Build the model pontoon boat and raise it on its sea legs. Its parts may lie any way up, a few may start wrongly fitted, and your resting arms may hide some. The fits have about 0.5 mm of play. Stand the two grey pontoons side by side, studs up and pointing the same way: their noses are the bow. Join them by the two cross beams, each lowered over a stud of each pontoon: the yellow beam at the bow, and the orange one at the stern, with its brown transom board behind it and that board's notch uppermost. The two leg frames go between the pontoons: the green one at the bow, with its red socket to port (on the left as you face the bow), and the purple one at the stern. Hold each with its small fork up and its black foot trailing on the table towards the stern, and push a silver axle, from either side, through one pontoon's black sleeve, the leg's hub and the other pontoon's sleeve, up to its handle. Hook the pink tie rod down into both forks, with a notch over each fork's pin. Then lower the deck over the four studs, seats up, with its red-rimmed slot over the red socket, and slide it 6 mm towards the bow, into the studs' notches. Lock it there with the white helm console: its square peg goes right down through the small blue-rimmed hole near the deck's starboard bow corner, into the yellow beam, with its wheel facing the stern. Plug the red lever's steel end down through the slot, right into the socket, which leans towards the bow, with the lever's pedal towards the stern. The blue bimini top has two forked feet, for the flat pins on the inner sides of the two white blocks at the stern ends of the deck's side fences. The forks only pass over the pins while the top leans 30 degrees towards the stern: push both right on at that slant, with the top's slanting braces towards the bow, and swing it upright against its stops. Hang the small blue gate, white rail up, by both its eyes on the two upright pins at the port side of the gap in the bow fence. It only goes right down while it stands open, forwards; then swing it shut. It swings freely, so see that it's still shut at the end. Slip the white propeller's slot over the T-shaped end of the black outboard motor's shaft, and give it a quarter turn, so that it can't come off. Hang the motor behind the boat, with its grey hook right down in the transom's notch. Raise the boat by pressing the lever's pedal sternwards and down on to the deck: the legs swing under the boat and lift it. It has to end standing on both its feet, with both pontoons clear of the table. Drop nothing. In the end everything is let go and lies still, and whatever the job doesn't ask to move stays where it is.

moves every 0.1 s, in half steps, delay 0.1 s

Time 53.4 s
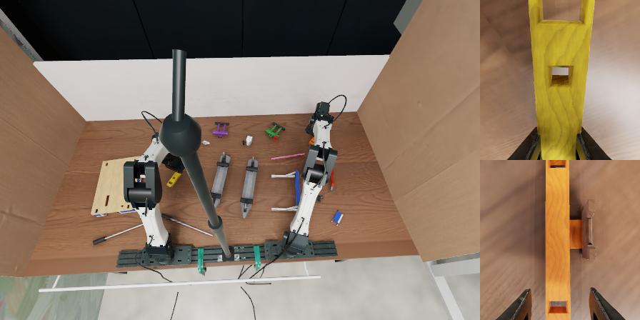C558 R601732433532586540577502436040 L432737378499600497588500452024

L557464489504530500490
L563456485506532498490
L561452487508530498490
L569448481508534498490
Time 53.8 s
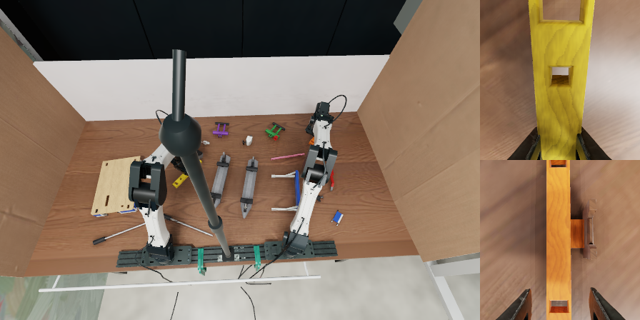C558 R601732433531586540577502436040 L440736375497600496580500440024

L571446475506536498490
L563452479506532498490
L565448477508534496490
L565444475510536496490
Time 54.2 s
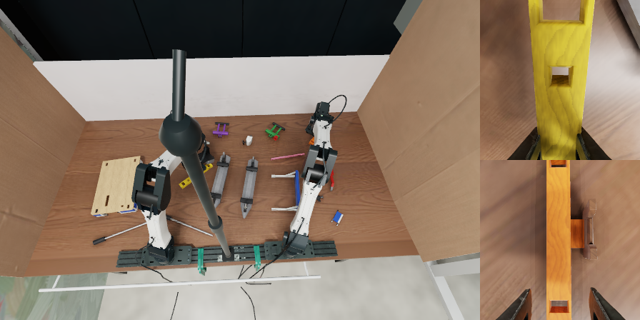C558 R601732433531586540577502436040 L451733371496600495567499426024

L559446479510530496490
L561446473510532494490
L562448467508536496490
L555450471508532496490
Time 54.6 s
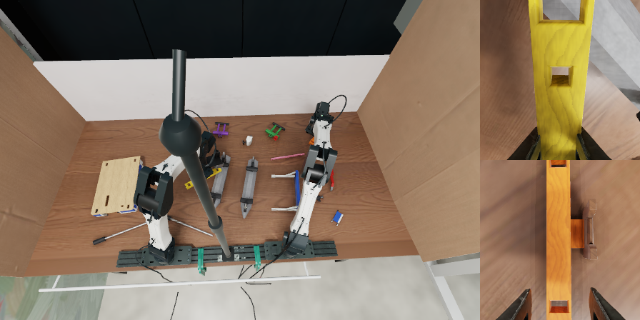C558 R601732433531586540577502436040 L460729366496600496553499415024

L558448465508534494490
L558446461508536494490
L550448466508532494490
L552448460506534494490
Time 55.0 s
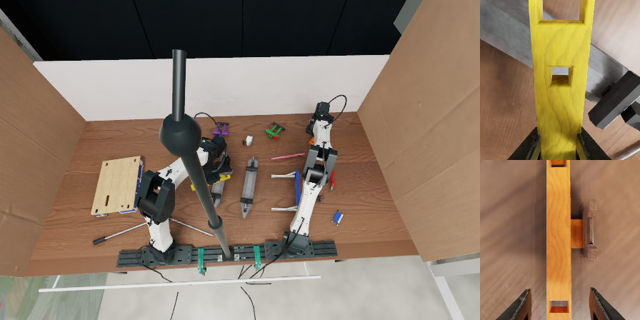C558 R601732433531586540577502436040 L469726359496600497536499407024

L554448455506536494490
L548450462508530492490
L550444458508534490490
L548442452508536492490
